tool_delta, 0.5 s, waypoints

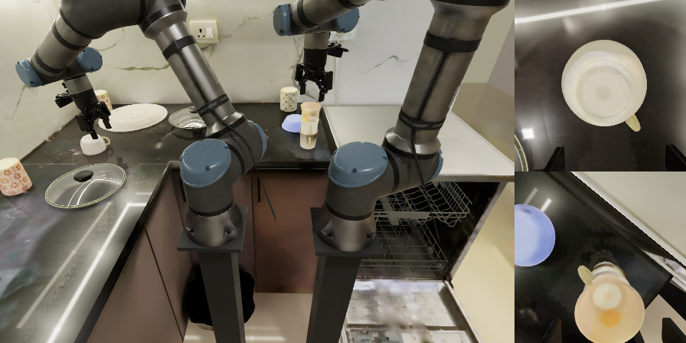R 182 387 1001, 0 100 0, 60 0 -80, 87. L -602 513 1010, 15 99 -5, 14 3 99, 87. Camera 579, -1 57 82, 100 3 0

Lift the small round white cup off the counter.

R500500500500499500501 L553482474497518495501
